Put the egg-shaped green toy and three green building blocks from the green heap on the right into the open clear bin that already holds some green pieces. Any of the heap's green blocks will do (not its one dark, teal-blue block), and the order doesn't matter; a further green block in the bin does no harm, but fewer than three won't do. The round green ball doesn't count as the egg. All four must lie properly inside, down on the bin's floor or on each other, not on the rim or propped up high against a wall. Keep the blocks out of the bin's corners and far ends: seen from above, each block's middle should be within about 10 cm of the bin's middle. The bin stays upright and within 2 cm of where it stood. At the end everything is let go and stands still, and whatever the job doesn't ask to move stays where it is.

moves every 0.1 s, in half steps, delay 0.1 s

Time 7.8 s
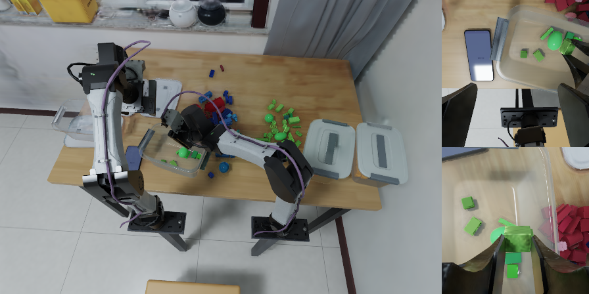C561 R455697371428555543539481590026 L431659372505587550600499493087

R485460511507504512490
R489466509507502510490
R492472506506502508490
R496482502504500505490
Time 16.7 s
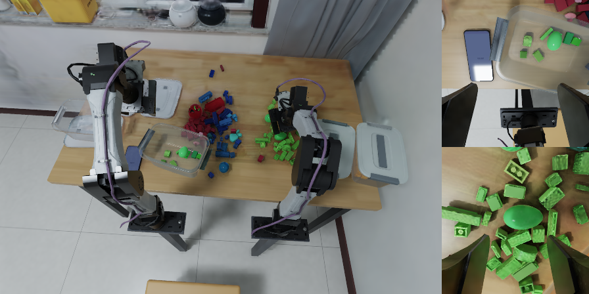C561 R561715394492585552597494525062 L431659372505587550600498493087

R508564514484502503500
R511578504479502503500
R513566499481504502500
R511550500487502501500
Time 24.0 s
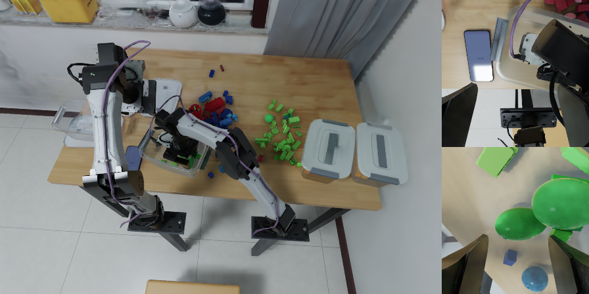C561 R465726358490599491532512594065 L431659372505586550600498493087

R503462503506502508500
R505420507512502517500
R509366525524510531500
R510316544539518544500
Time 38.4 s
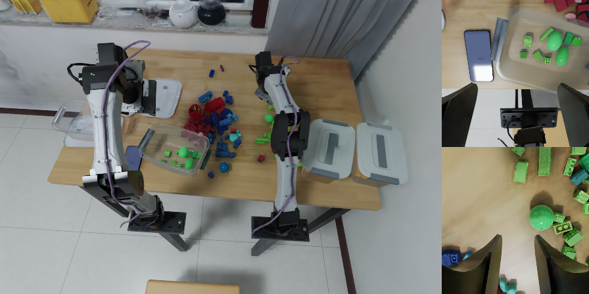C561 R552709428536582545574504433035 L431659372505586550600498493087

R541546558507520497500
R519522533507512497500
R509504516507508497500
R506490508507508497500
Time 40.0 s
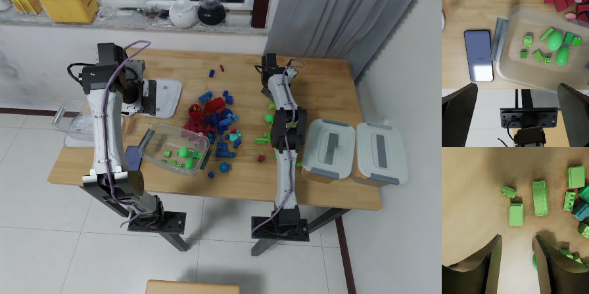C561 R558716436542580543567505426035 L431659372505586550600498493087

R497494499
R497492499
R498490501
R498490501
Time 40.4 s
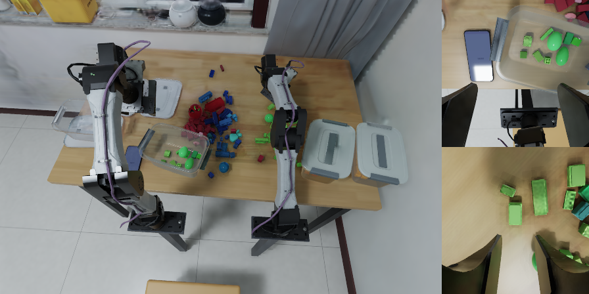C561 R558716436542580543567505426035 L431659372505586550600498493087

R500488500
R500488500
R502508510500500500500
R504528520
R507554525496500500500
R507584525489502500500
R507608516485502500500
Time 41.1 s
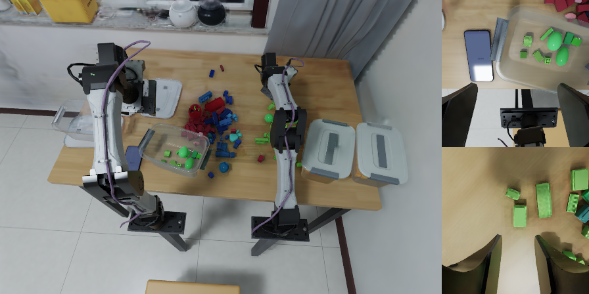C561 R557715439542578546567508426035 L431659372505586550600498493087

R509614500479502498500
R509594492480502500500
R509574496487502499500
R509556496489502500500
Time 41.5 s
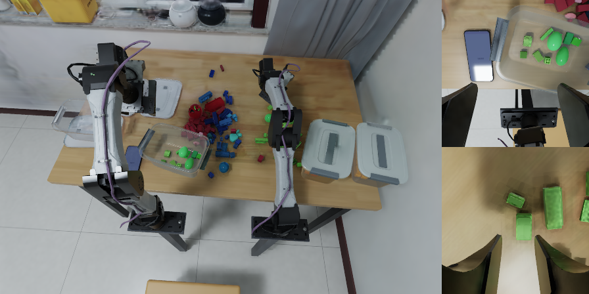C561 R557726440542581541567503426035 L431659372505586550600498493087

R509550496489500500500
R509548496489500500500
R507548495489500500500
R506550493489500500500
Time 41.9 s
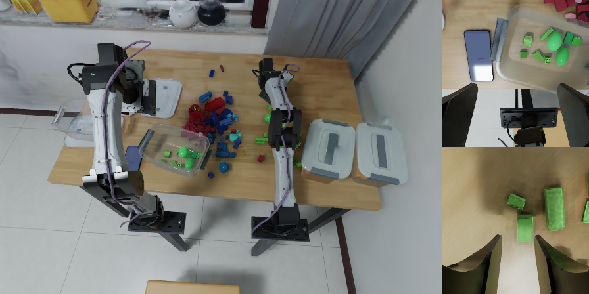C561 R557725440542581542567504426035 L431659372505586550600498493087

R508550492489500500500
R505546491489500500500
R504532494494500501500
R505512498
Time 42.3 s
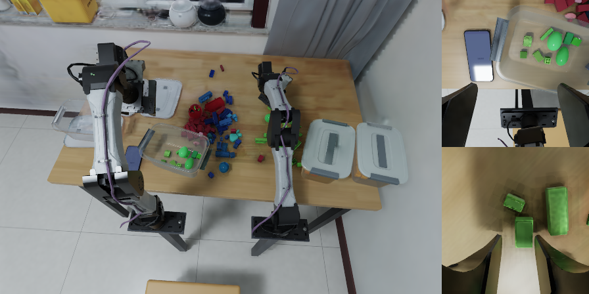C561 R557732439542582538567500426035 L431659372505586550600498493087

R504496498
R504496500
R504496500
R502496499
R502496499
R498496501
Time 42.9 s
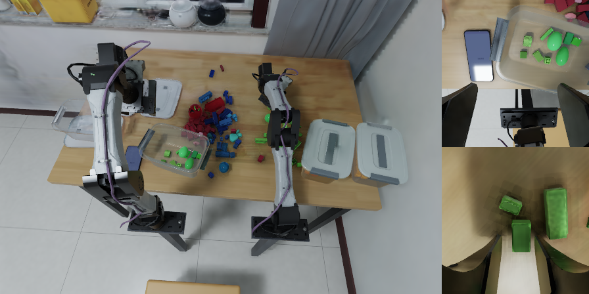C561 R559732439543582538566500425035 L431659372505586550600498493087

R494496501
R494496501
R494496501
R494496501
R496496500500500500465
R496496500500500500465
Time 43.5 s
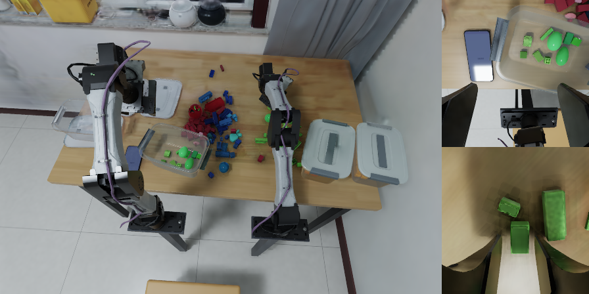C561 R559732439542582538567500425026 L431659372505586550600498493087

R497496499500500500484
R497496499500500500483
R500496500500500500483
R484452498507498501490
R468408497513494501490
R441354495527492501490
R420306498540488502490
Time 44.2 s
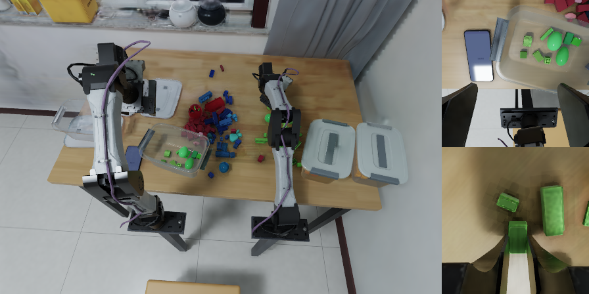C561 R557730438542582538567500426018 L431659372505586550600498493087

R393302481545486502490
R380324470543486503490
R367372451534484503490
R363408442529484501490
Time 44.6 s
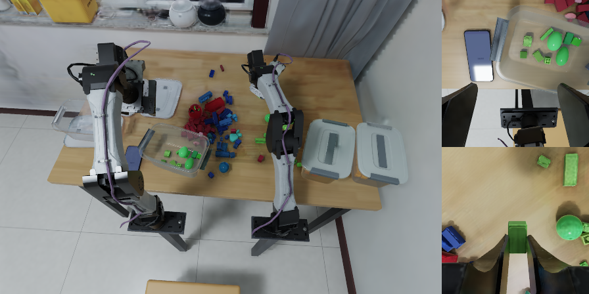C561 R539702432534575556575514436018 L431659372505586550600498493087

R362432434526484500490
R362434434527484501490
R363432431530484504490
R365430426532484508490
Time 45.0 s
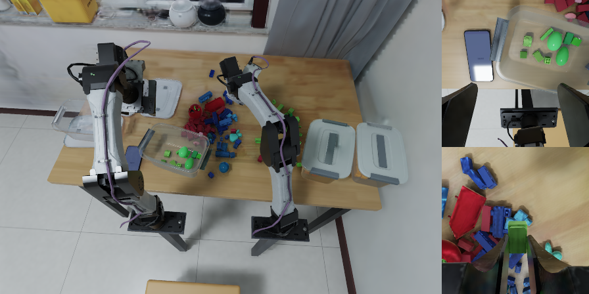C561 R513696418524572565585517450018 L431659372505586550600498493087

R372438417530484509490
R373444414529484511490
R378452407527482512490
R380460402525482513490
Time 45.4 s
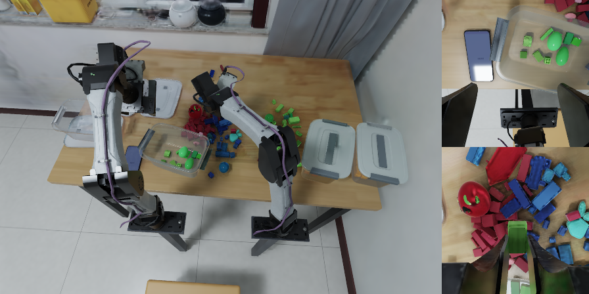C561 R489691401510568573592523467018 L431659372505586550600498493087

R383470396523480512490
R381476397521478513490
R378508411514478507490
R374538427509480500490
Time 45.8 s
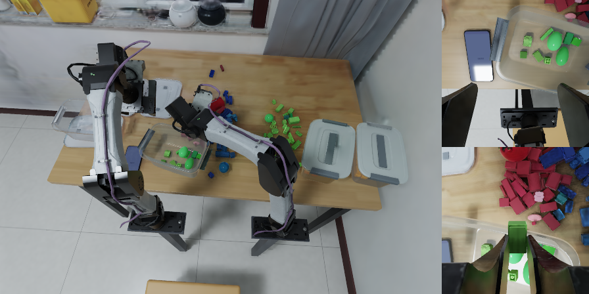C561 R465692377491564576596526489018 L431659372505586550600498493087

R379578474504490494490
R383622517501498487490
R398626542501504488490
R415610546503506492490
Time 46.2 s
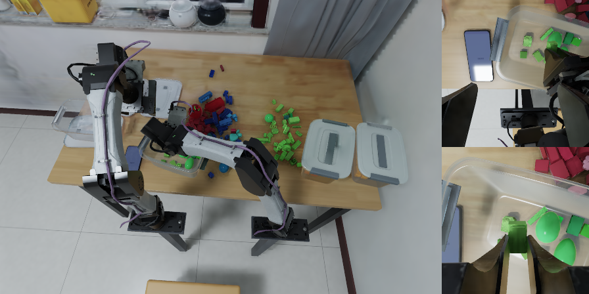C561 R448706372488567573598520498018 L431659372505586550600498493087

R438572538507506497490
R451550532509508500490
R483544525504508494490
R504546524501510488490
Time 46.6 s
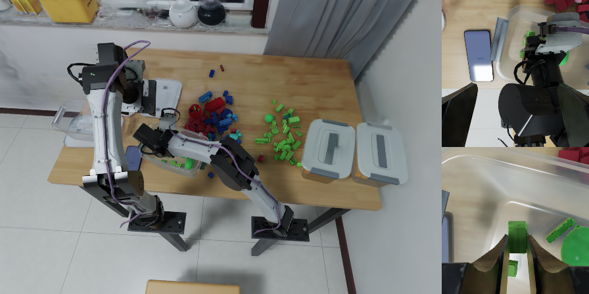C561 R440721376491570571599516497018 L431659372505586550600498493087

R513536519501510488490
R515528513502508490490
R513518514504508494490
R509514516504508494490
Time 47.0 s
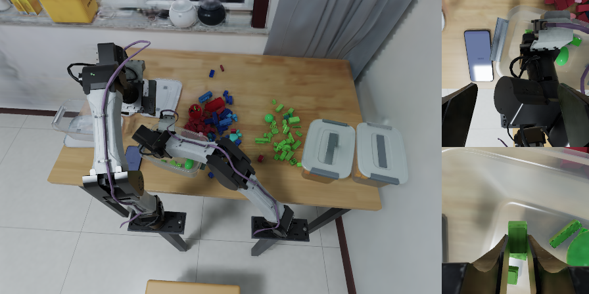C561 R440724376493571570599513497018 L431659372505586550600498493087

R509514516504508494490
R509514516505508496490
R510514513505508496490
R508510509505506496490
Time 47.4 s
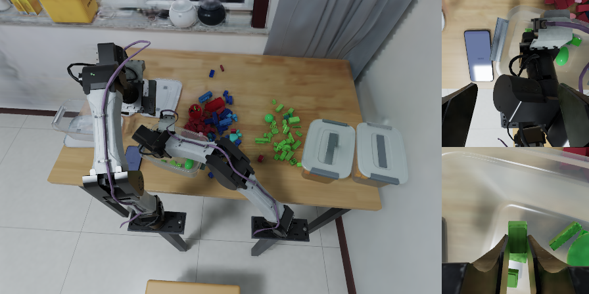C561 R440724377494570571599512496018 L431659372505586550600498493087

R505506507
hold
hold
R498496501
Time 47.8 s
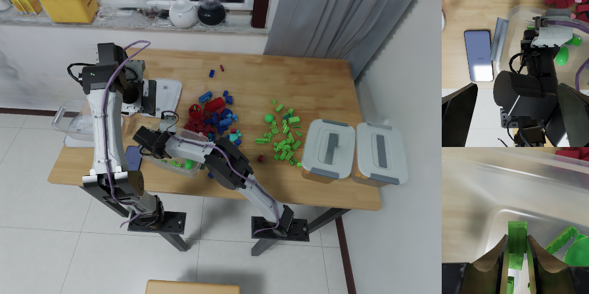C561 R441726378497569572599511493018 L431659372505586550600498493087

hold
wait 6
R497498499498500501514
R497498499498500501511
R499498498500500500509
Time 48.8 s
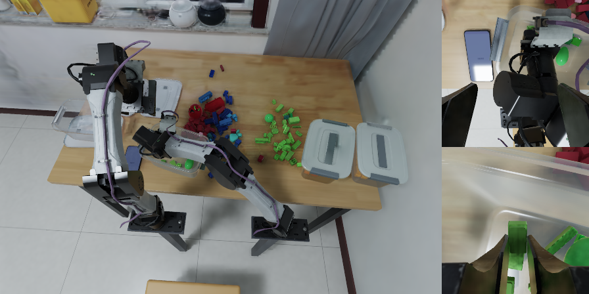C561 R441725378497569572599511493024 L431659372505586550600498493087

R501504497
R503506497
R503506497
R510464493502500504500
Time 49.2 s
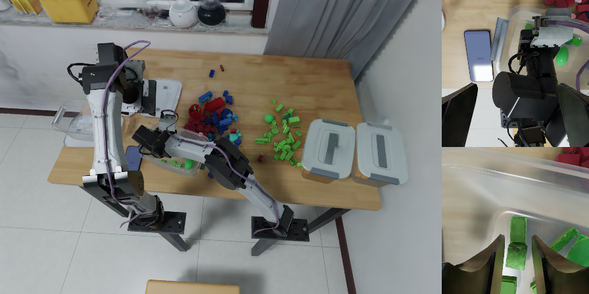C561 R441725379497569573599511493029 L431659372505586550600498493087

R516422493505500511500
R551382482506502515500
R579338472509502520500
R602310468513504525500
R608312468515506528500
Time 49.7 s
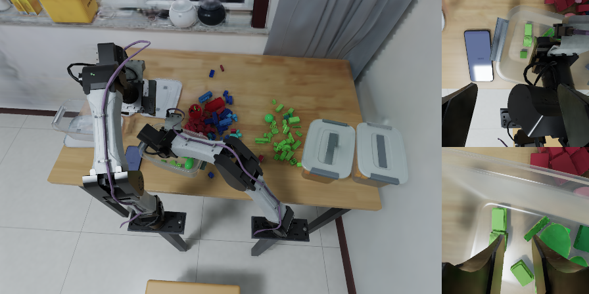C561 R452711374496567574599515492029 L431659372505586550600498493087

R624346485513512525540
R636382501511518521540
R649420537509528516540
R653440560507534512520
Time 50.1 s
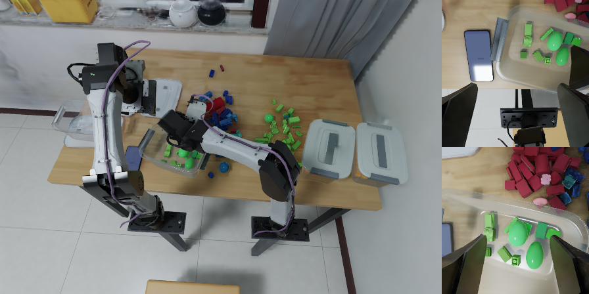C561 R472690375496562578595526484075 L431659372505586550600498493087

R647454575508538509512
R638464579508540508500
R614478570504534505500
R593486562503528503500
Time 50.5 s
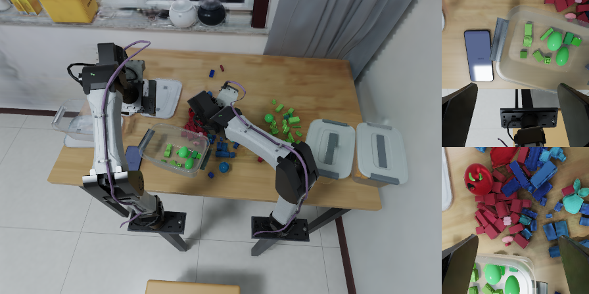C561 R494687388512561579589529465086 L431659372505586550600498493087

R551486537503516503500
R517484519503506503500
R499484507
R493484503503498503500
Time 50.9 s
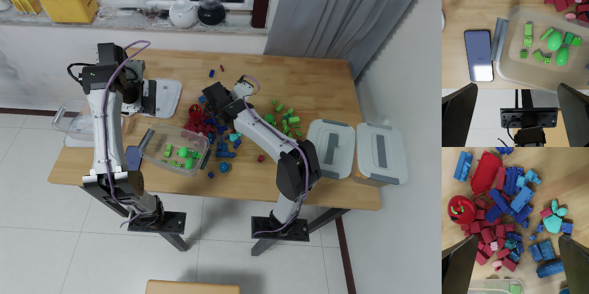C561 R504687394520561577585528455086 L431659372505586550600498493087

R495484502504498505500
R493484503504498505500
R493486503504498505500
R495486502503498503500
R495488502
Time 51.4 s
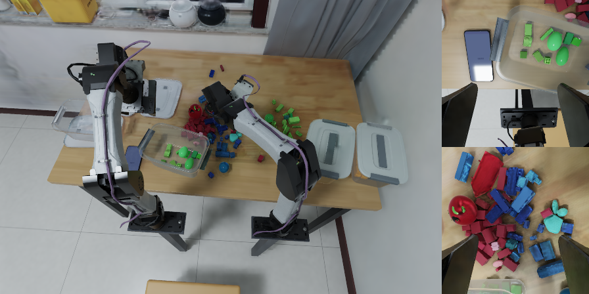C561 R504686394520561577585529455086 L431659372505586550600498493087

R494490501
R496494500
R497496499
R497496499
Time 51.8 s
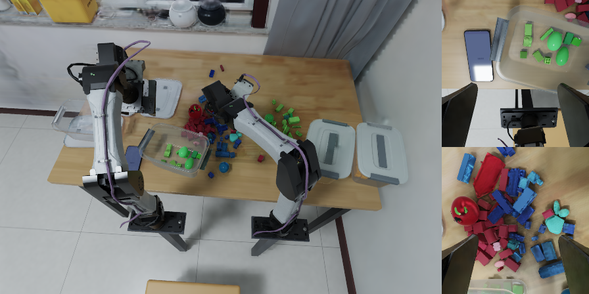C561 R503685395519560578585530456086 L431659372505586550600498493087

R497496499
R497496499
R497496499
R497496499
R497496499
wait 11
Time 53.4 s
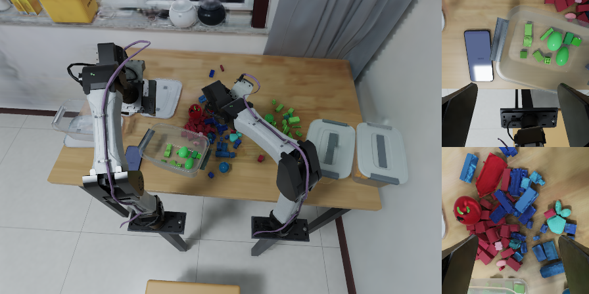C561 R503685395519560578585530456086 L431659372505586550600498493087

hold
hold
hold
hold
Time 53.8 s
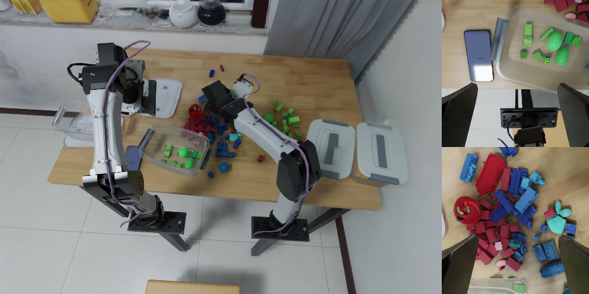C561 R503685395519560578585530456086 L431659372505586550600498493087

done
